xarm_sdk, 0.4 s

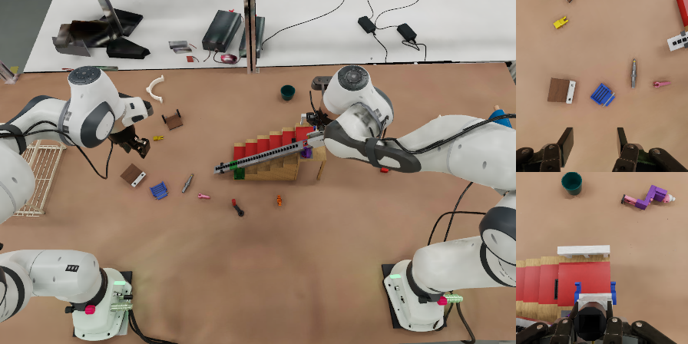R 469 -232 280, 29 -1 -96, -1 -100 0, 29. L 379 374 288, 0 0 -100, -37 -93 0, 51. Camera -157 -10 1206, 44 0 -90, -2 -100 -1
right.set_servo_cartesian([469.0, -232.2, 280.3, 179.8, -16.6, -0.7])
right.set_gripper_position(281)
left.set_servo_cartesian([379.4, 374.1, 287.7, 180.0, -0.2, -21.4])
left.set_gripper_position(499)

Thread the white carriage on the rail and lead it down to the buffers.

right.set_servo_cartesian([468.9, -230.4, 278.4, 179.6, -16.4, -0.6])
right.set_gripper_position(1)
left.set_servo_cartesian([379.6, 374.3, 287.7, 180.0, -0.2, -21.3])
left.set_gripper_position(503)
